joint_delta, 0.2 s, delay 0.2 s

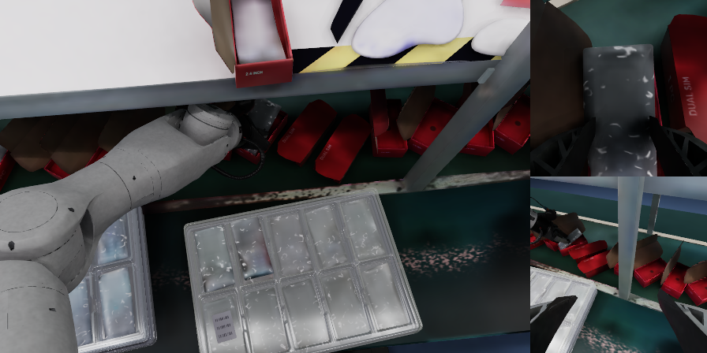R joints -132 -63 167 -128 16 49 83, 251 -402 353, 74 33 -59, 38 -92 -3, 82. L joints 25 -69 9 -59 -82 26 5, 587 13 61, 48 -37 -80, -61 -79 -1, 50. Camera 109 30 877, 40 -3 -92, -9 -100 0

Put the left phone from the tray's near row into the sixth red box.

L504501498487497501512513
